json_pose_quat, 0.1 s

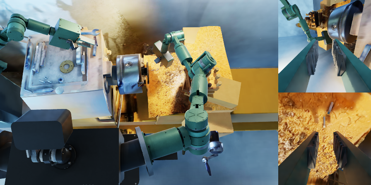R 563 -393 44, 1 2 -100, 85 52 2, 23. L 458 -15 468, 0 -81 -58, 0 58 -81, 23. Camera -82 -213 1308, 33 -2 -94, -3 -100 1
{"right": {"position": [0.563, -0.393, 0.044], "rotation": [0.001, -0.489, -0.872, -0.011], "gripper": 0.023}, "left": {"position": [0.458, -0.015, 0.468], "rotation": [0.002, -0.001, 0.890, -0.456], "gripper": 0.023}}

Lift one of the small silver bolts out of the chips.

{"right": {"position": [0.561, -0.391, 0.020], "rotation": [0.003, -0.489, -0.872, -0.014], "gripper": 0.022}, "left": {"position": [0.451, -0.039, 0.471], "rotation": [0.001, 0.001, 0.889, -0.457], "gripper": 0.022}}
